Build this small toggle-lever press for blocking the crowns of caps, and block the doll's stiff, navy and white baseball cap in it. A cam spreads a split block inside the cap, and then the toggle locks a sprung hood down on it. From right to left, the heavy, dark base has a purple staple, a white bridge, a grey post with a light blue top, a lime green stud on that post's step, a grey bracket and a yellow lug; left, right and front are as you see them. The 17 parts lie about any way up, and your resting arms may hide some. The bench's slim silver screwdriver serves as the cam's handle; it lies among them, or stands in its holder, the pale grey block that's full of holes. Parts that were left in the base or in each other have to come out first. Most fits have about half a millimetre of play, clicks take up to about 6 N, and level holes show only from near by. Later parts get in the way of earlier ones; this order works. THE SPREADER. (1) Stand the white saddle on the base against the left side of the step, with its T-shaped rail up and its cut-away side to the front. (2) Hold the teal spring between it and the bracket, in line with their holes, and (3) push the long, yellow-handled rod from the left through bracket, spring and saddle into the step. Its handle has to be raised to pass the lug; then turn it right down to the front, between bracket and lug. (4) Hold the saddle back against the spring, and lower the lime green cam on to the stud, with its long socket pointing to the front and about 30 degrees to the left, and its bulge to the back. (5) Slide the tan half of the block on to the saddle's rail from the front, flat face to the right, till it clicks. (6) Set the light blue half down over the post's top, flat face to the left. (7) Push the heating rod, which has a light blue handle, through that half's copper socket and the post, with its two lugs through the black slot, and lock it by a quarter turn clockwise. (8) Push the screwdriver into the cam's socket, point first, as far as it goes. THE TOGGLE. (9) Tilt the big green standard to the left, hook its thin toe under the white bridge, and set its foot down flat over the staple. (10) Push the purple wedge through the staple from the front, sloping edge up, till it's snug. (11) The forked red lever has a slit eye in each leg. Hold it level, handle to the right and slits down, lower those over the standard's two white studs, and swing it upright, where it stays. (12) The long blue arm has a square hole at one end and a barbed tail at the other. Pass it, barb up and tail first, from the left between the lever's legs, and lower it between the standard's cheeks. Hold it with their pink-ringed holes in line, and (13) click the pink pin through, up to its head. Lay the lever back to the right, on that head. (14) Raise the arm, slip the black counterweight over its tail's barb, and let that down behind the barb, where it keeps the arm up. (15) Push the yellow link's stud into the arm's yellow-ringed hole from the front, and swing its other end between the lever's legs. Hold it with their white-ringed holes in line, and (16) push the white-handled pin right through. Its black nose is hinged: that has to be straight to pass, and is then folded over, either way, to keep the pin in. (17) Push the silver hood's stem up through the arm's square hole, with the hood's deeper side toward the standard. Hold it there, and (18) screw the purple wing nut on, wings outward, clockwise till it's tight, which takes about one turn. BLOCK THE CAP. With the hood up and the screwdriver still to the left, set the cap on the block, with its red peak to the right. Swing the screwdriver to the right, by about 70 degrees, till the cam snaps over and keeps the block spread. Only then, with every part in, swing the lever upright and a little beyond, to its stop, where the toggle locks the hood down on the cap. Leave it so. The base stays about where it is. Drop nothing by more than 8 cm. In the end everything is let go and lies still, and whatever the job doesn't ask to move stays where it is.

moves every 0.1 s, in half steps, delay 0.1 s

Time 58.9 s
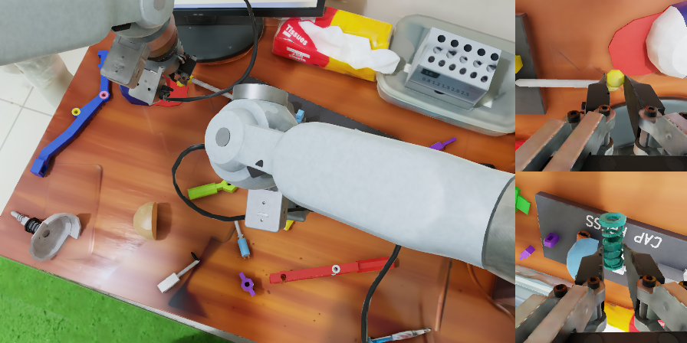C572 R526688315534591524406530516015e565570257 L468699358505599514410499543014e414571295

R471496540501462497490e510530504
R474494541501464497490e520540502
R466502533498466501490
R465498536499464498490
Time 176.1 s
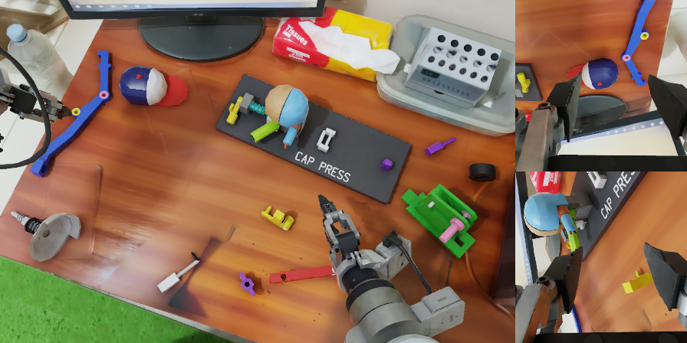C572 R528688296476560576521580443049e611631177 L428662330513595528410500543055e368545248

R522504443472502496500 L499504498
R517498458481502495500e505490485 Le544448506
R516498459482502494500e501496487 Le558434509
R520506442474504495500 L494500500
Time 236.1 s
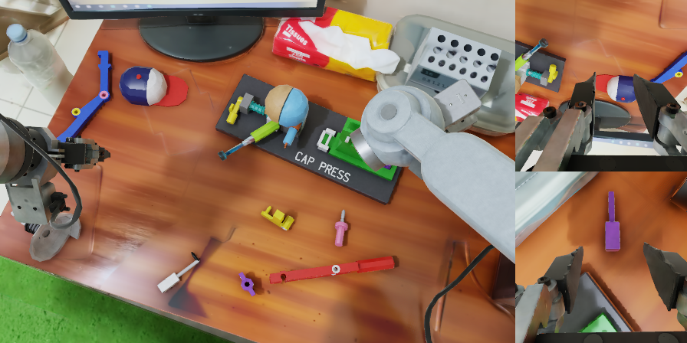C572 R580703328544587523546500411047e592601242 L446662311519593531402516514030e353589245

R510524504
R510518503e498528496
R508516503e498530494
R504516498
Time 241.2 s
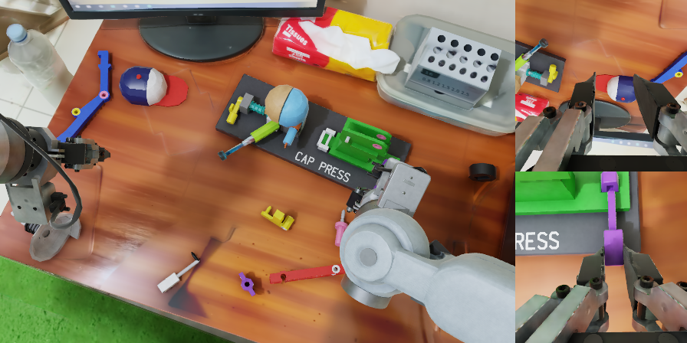C572 R553702307521587545591500458013e605598227 L446662311519593531402516514030e353589245

hold
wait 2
R503504503
R504508505
R503506507
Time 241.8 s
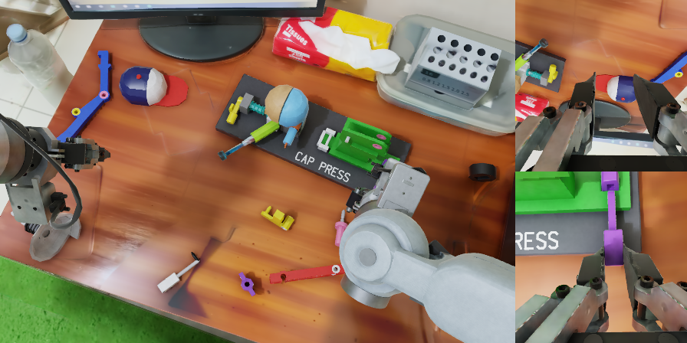C572 R553703308521587545591501458013e605599228 L446662311519593531402516514030e353589245

R503502507
R504500509
R504500509
R503500507
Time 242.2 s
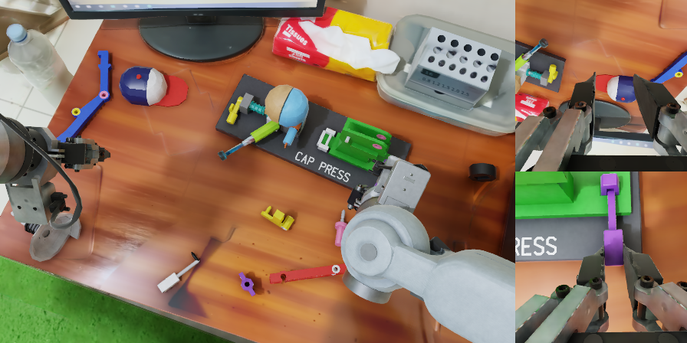C572 R554704309521587545591500458014e605599228 L446662311519593531402516514030e353589245

hold
hold
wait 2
R505500507
R508500514
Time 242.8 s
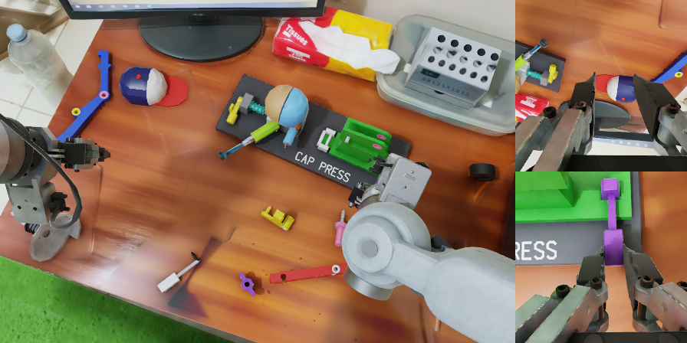C572 R554704310521587545591500458014e605599228 L446662311519593531402516514030e353589245

R509500518
R510500520
R507500512
R506500510
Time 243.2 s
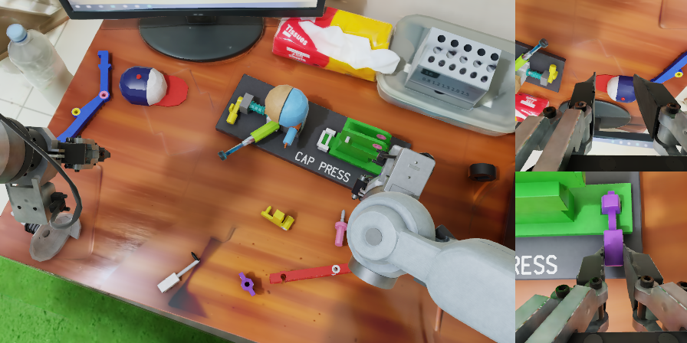C572 R556704313520587545591501458014e604599229 L446662311519593531402516514030e353589245

R505500511
R505500513
R505500513
R507500512
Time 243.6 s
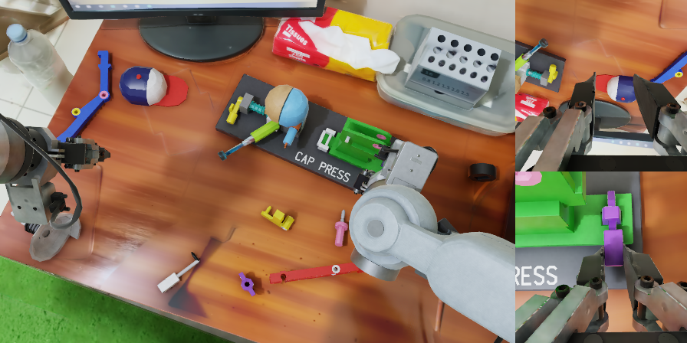C572 R557704315521587545591500458014e604599229 L446662311519593531402516514030e353589245

R506500510
R506500508
R503500507
R503500507
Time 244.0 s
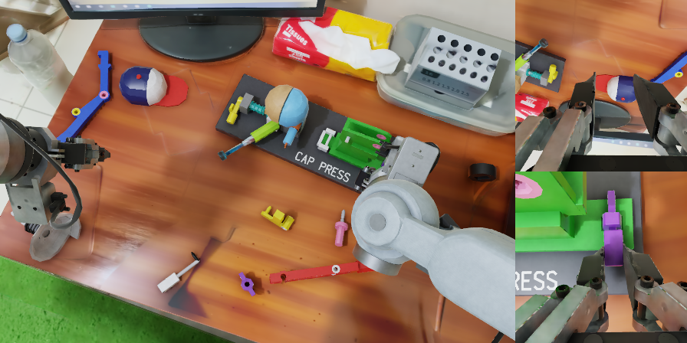C572 R557704316520587544591500458013e604599230 L446662311519593531402516514030e353589245

R503500507
R505500507
R504500505
R502500506
R503500507
R504500505
R504500505
R503500507
R503500507
R504500505
R503500503500500500514
R502500499500500500508
R502500499500500500506
hold
R498490494
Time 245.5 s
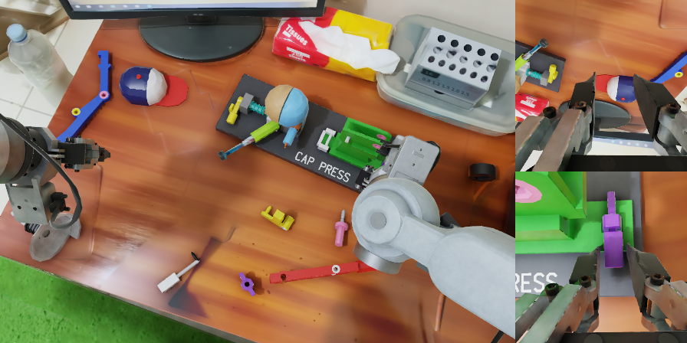C572 R557704316520587544591500458021e604598229 L446662311519593531402516514030e353589245

R495480489
R491458478
R486442471
R487458484
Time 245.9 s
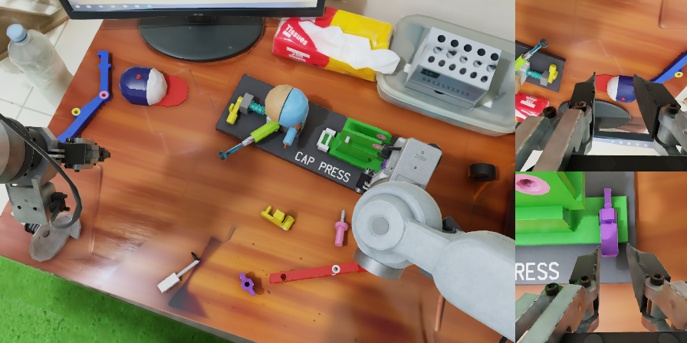C572 R557699313521587544590500457021e605597228 L446662311519593531402516514030e353589245

R492484497
Re504508494
Re504508494
hold
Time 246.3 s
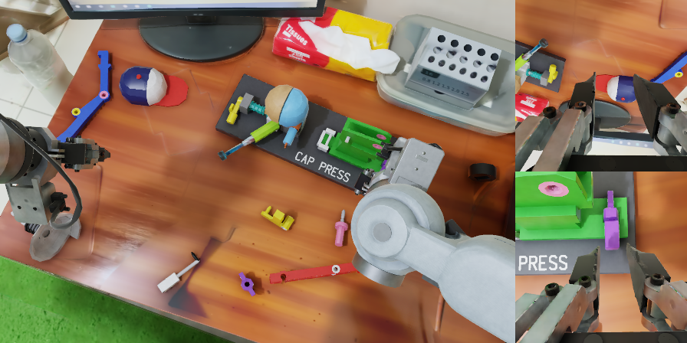C572 R555695312520587544591500458021e606595227 L446662311519593531402516514030e353589245

hold
hold
hold
R501500491500484500529
R498500486500466500529
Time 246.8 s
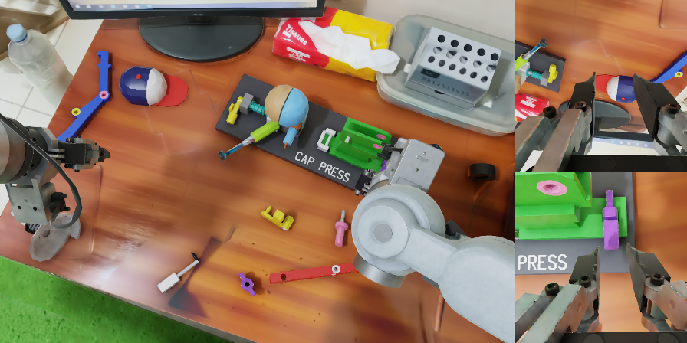C572 R555695312519587545592500460024e607595226 L446662311519593531402516514030e353589245

R502502480500462500522
R501500480500462500507
R500502478500462500500
R500500478500462500500e523498450
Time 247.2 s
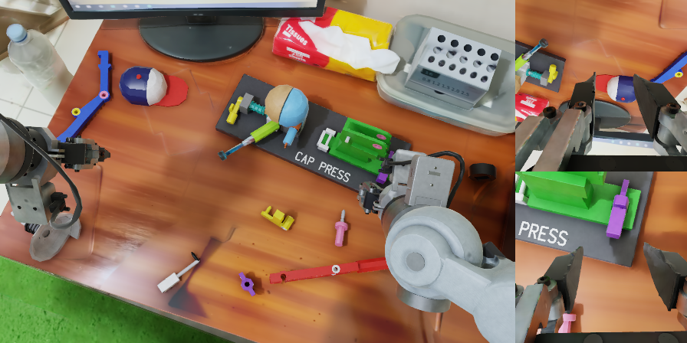C572 R554696308504587549600500490048e612592216 L446662311519593531402516514030e353589245

R499502477500462500500e521498450
R499502477498464501500
R500504474498464501500
R502500480500462500500
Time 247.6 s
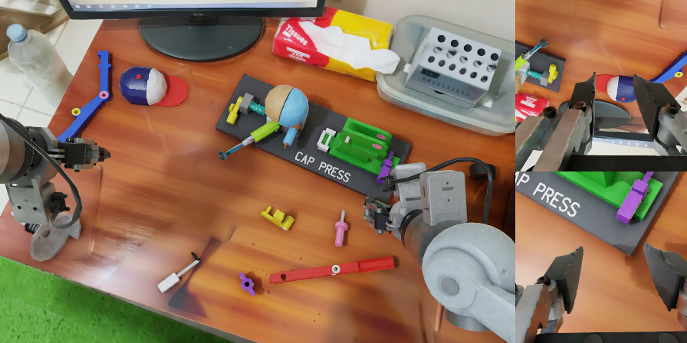C572 R553696304490587548598501519048e616590207 L446662311519593531402516514030e353589245

R503502475500462500500
R505502476500464500500
R505502476500464500500e502468484
R505502476500464500500e501464491
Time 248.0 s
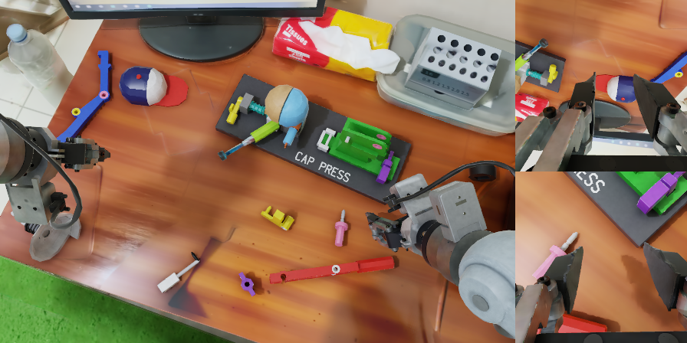C572 R552696299478587544590501543048e618588202 L446662311519593531402516514030e353589245

R508502477499462498500
R505504476500462500500
R507502480500464500500
R506502478500464500500
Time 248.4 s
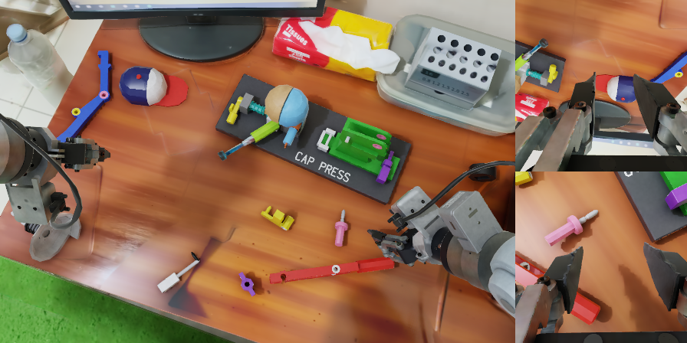C572 R552697292465587535572502569048e617582201 L446662311519593531402516514030e353589245

R505500481502464499500
R504502479502464499500
R504502479500462500500
R504502479499462498500
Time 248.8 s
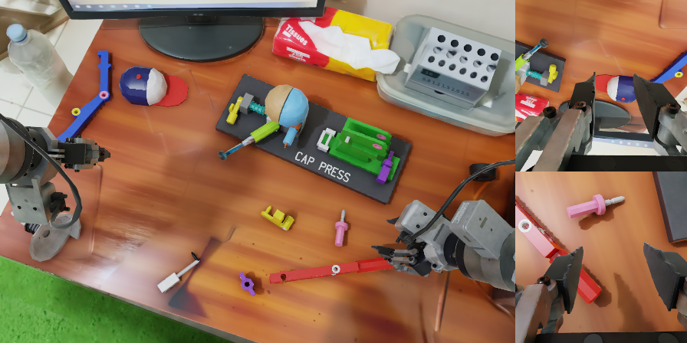C572 R551697287456587524550501586048e617580202 L446662311519593531402516514030e353589245

R504502483501462497500
R501502482500462500500
R504502483500462500500
R507502484502462499500
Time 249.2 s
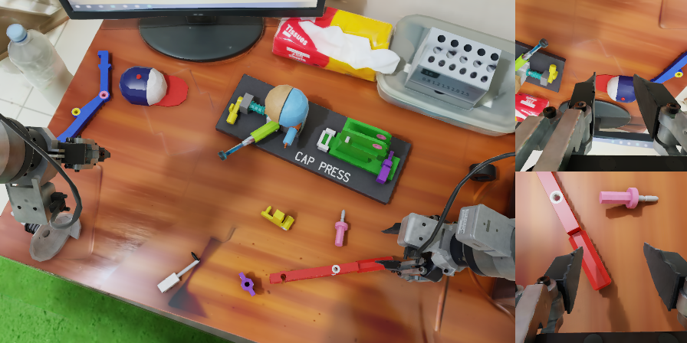C572 R551698282451587511524501597048e615578206 L446662311519593531402516514030e353589245

R505502487502464499500e494506522
R504502488499466498500e492510523
R500500494500478500500
R498500496500480500500
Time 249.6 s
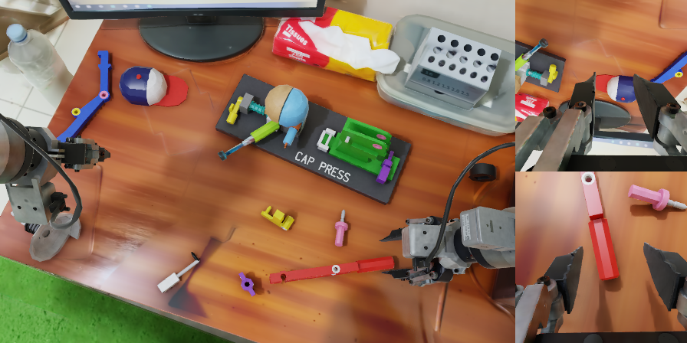C572 R551698279450587501503501600048e614579210 L446662311519593531402516514030e353589245

R502502488500476500500
R499502487500474500500
R501502493500486500500
hold
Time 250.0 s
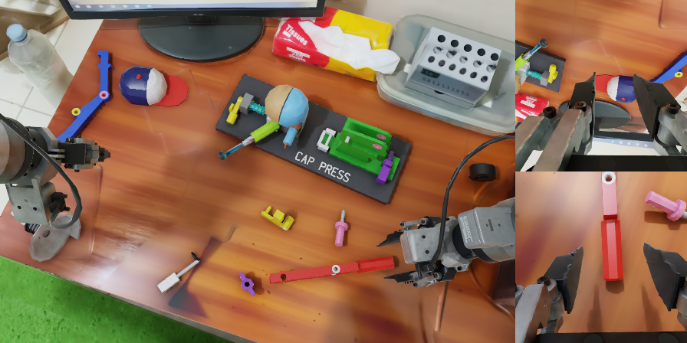C572 R551698277450587493487501599048e613579214 L446662311519593531402516514030e353589245

hold
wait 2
R490518497
R481532497
R481532495
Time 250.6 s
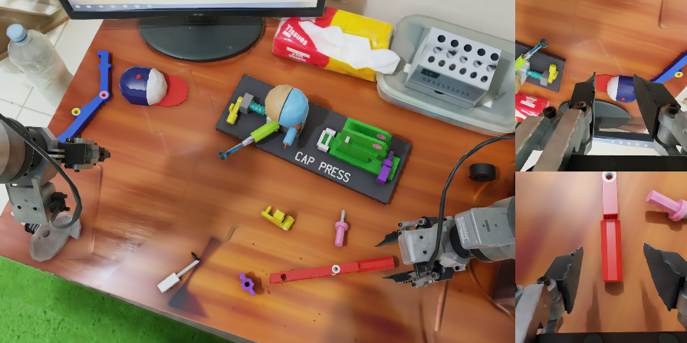C572 R549701277450587493487500599048e612580215 L446662311519593531402516514030e353589245

R486526497
R488524498
R488522498
R490518497
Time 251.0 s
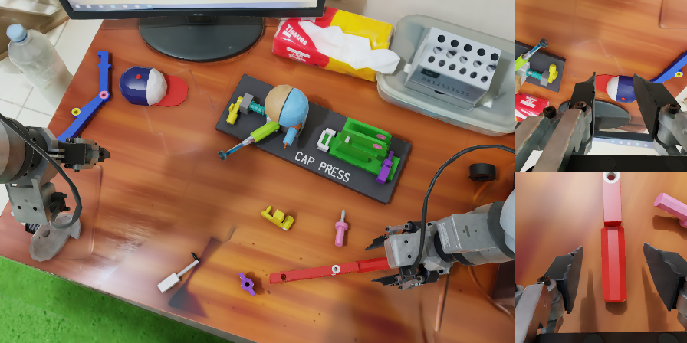C572 R547706276450586493487501599048e611582218 L446662311519593531402516514030e353589245

R496512500
R496512500
R494512500
R493514499
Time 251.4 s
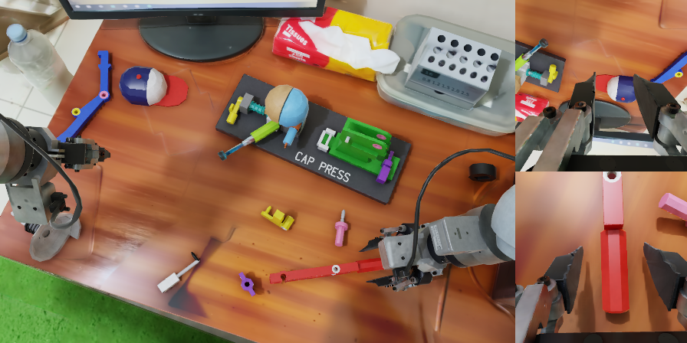C572 R546708276450587493487501599048e611584219 L446662311519593531402516514030e353589245

R496510500
R497506499
hold
hold
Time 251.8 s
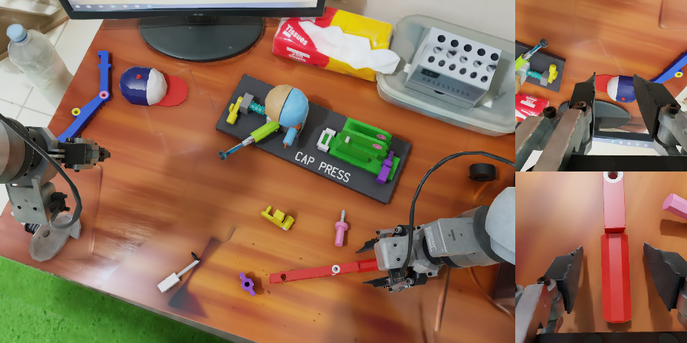C572 R545709276450587493487501599048e610584219 L446662311519593531402516514030e353589245

hold
R500502500500500500460
R500502500500500500460
R500500500500500500460
R500500500500500500479
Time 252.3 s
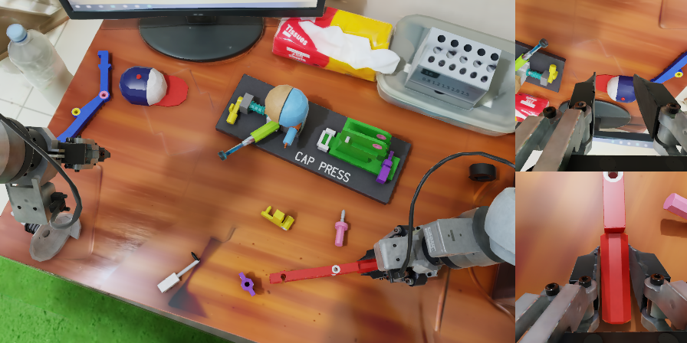C572 R545709276450587493487501599020e610584219 L446662311519593531402516514030e353589245

R500500500500500500481
R500500500500500500481
R500500500500500500481
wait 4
R500470500
R500438500
R500406504
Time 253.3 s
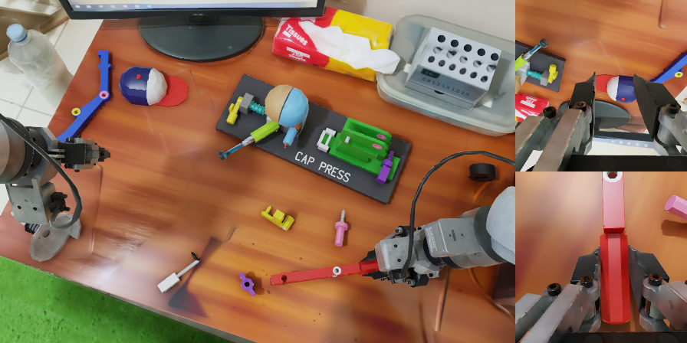C572 R545706275451587492487501599020e611583218 L446662311519593531402516514030e353589245

R498392505
R510416513516502496490e524472436
R522446521530504490490e528486421
R521468515534506488490
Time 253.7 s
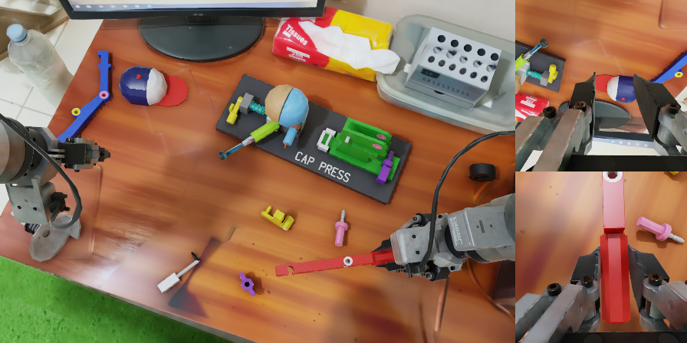C572 R549689278455589502488492599020e614575207 L446662311519593531402516514030e353589245

R517472515534506488490
R522476511531506487490
R525474514533506486490
R527472517534506488490
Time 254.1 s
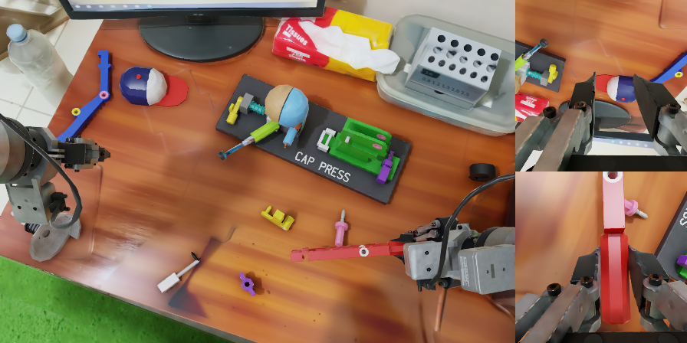C572 R554685282464590523491472595020e618575193 L446662311519593531402516514030e353589245

R526472515534506488490e511526422
R529472518533508486490e508530425
R527472519534508488490
R529472518534506488490
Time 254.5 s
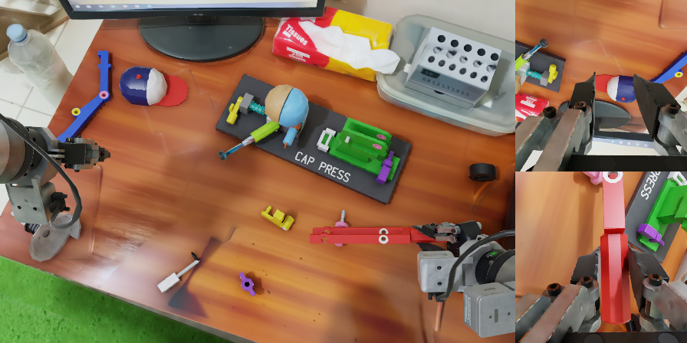C572 R562679287476583550491447584020e620579177 L446662311519593531402516514030e353589245

R533474517533506486490
R534472519533506486490
R533474517532506489490
R535478516532508489490
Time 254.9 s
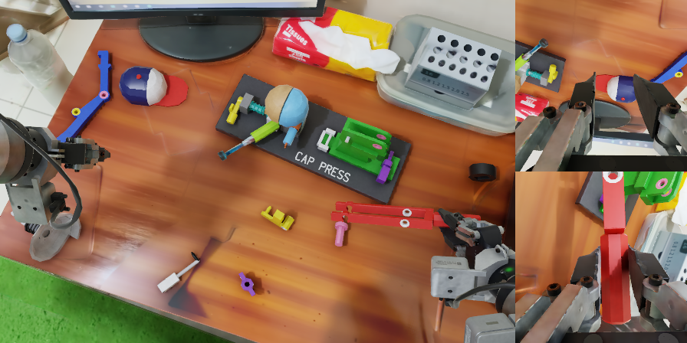C572 R570673292487570570487429569020e620584167 L446662311519593531402516514030e353589245

R535478518531508487490
R533478517531508487490
R535478516533508486490
R533482512533506486490
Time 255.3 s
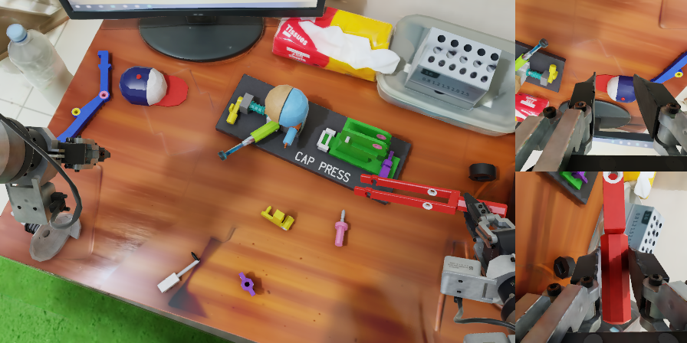C572 R576668296496554584483417553020e620586163 L446662311519593531402516514030e353589245

R533484512531506487490
R536488513531508487490
R531488513531508485490
R529490512531508485490e506526534
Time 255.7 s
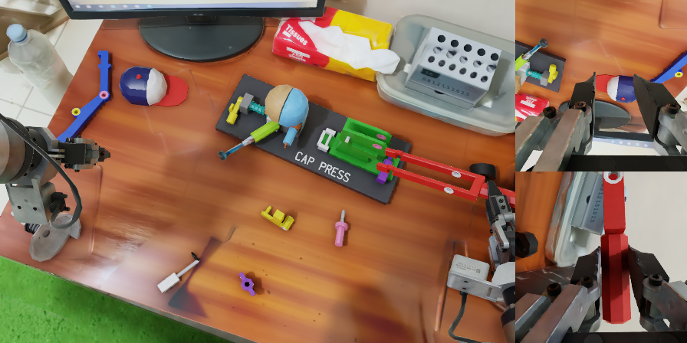C572 R584663300506528596475408529020e620589166 L446662311519593531402516514030e353589245

R529490514531508485490e504534537
R521514509518504491490
R510536503506502498490
R507534501
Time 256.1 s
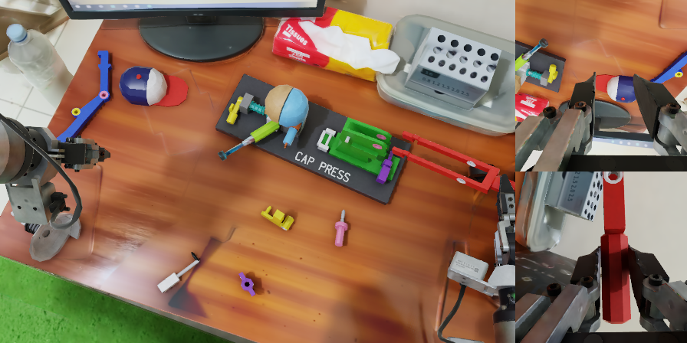C572 R587665302511514598470406517020e621593173 L446662311519593531402516514030e353589245

R505526502502500499490
R505520502
R505518502e498526494
R503514503e497528488
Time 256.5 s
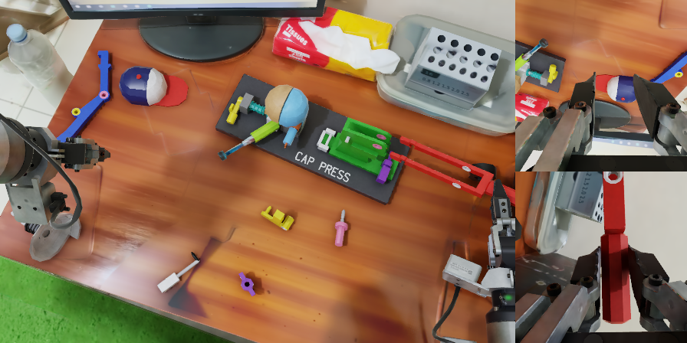C572 R587669302510513599470406516020e621596175 L446662311519593531402516514030e353589245

R507514501
R506516500502502499490
R503512501
R503506501
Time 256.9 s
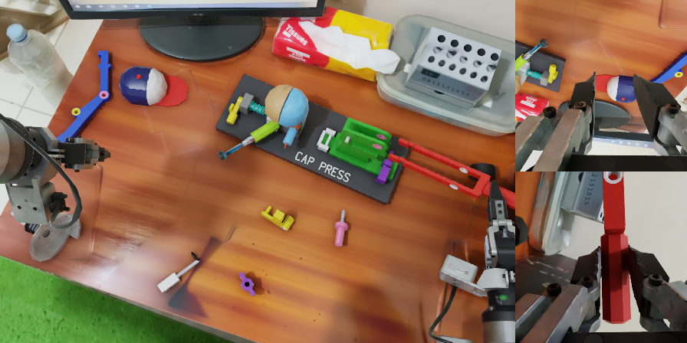C572 R588672302511513599470406515020e620600175 L446662311519593531402516514030e353589245

R503500503
R503498501
hold
hold
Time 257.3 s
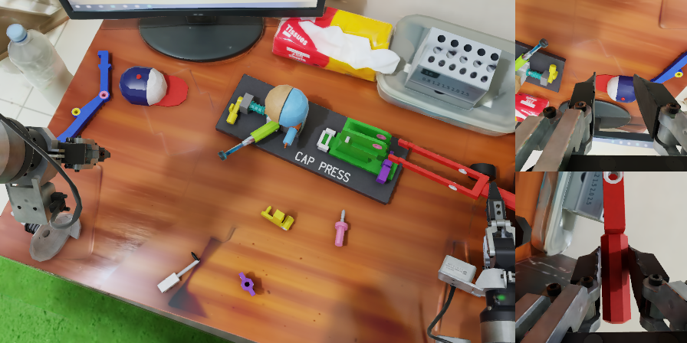C572 R588672302511513599470406515020e620601175 L446662311519593531402516514030e353589245

R503498501
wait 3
R496500502
R491500504
R489500505
R488500503
R493500505
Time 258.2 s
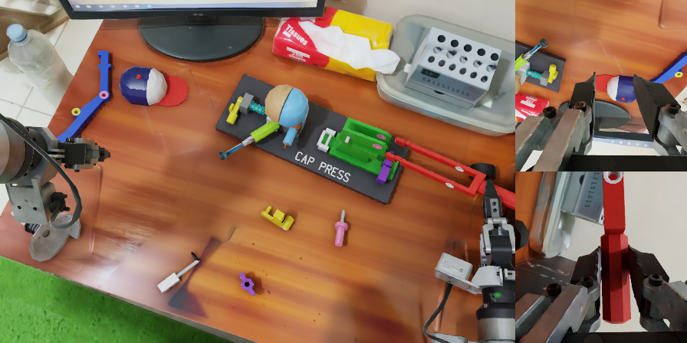C572 R586672303511512599469406515020e620604173 L446662311519593531402516514030e353589245

R500500504
R500498506e497510493
R500500506e497512493
R499500507
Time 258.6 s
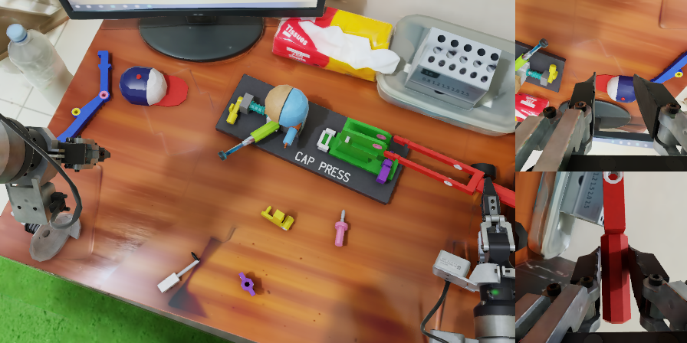C572 R586672304511512599469406515020e619606171 L446662311519593531402516514030e353589245

R499500507498498501490
R497500508
R497496508
R499498509498496501490
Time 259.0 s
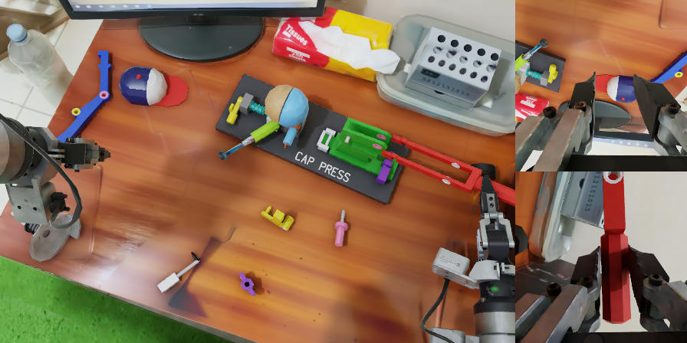C572 R585673305510514599470406516020e619607171 L446662311519593531402516514030e353589245

R501496513498492501490
R503496514498490501490e499500487
R503496512498492501490e499502487
R505498511498492501490
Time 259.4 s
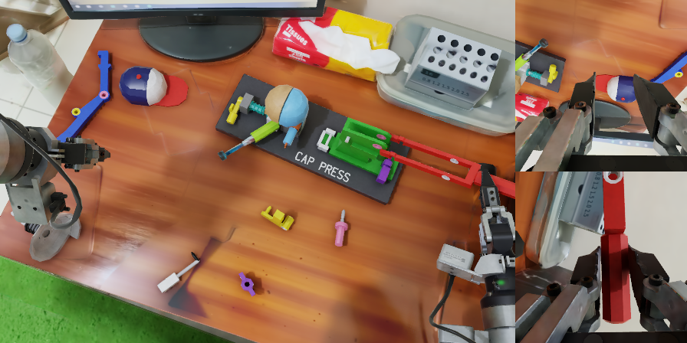C572 R586672307504515599470406516020e619606170 L446662311519593531402516514030e353589245

R503500512498492501490
R503500512496492502490
R503498512496492502490
R503498512498492501490
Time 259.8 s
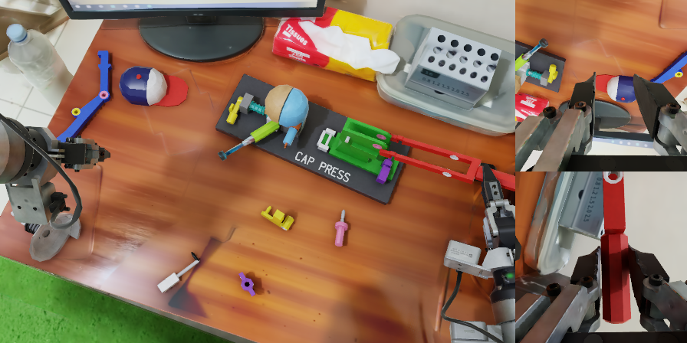C572 R586673309499517598470406516020e619605169 L446662311519593531402516514030e353589245

R503498512498492501490
R501498508
R502496504
R498498501
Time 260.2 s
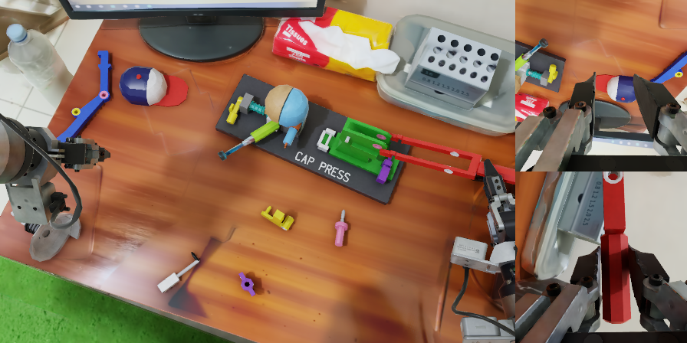C572 R587673311495519598469406516020e619605170 L446662311519593531402516514030e353589245

hold
R489508505503500507490
R480516508505500513490
R472526511506500515490
R472524511507500517490
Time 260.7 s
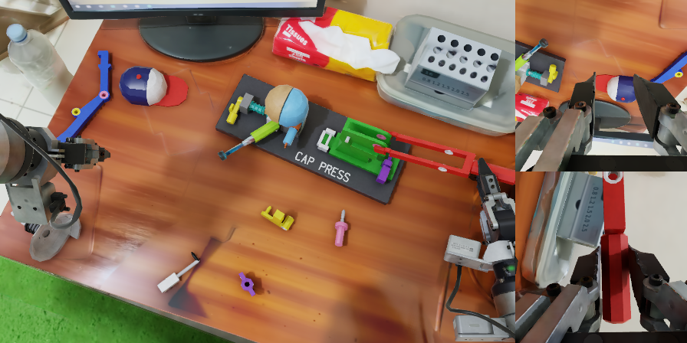C572 R584674312494515599475404513020e619607172 L446662311519593531402516514030e353589245

R472524511507500517490
R475524512507500517490
R473524513507500517490
R474522511507502517490
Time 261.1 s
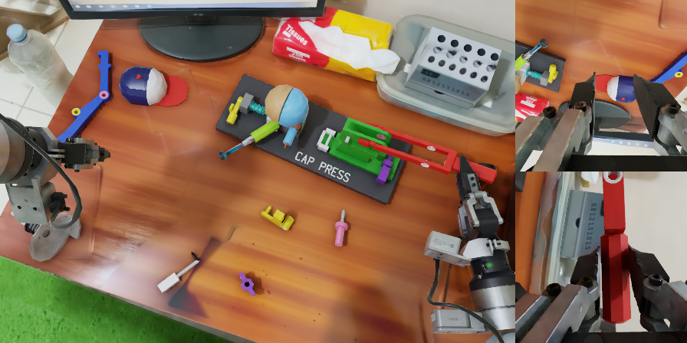C572 R579678314493509599486401508020e618614177 L446662311519593531402516514030e353589245

R483516507504502509490
R487514505503500507490
R487510505506500508490
R485512506504500509490
